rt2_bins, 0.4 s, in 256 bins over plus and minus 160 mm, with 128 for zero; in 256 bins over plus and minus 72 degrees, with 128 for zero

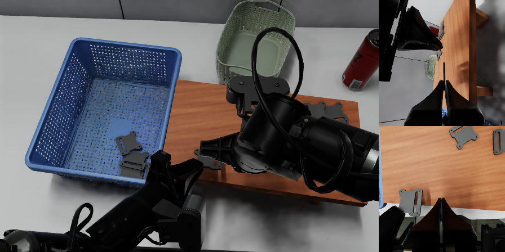R 228 -67 184, 31 -1 -95, -2 -100 1, 0. L 209 13 168, 74 -59 -34, -44 -4 -90, 3. Camera -2 11 691, 48 2 -88, 5 -100 0

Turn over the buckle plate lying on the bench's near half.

0 126 131 126 128 132 125 254 125 131 109 139 121 123 255
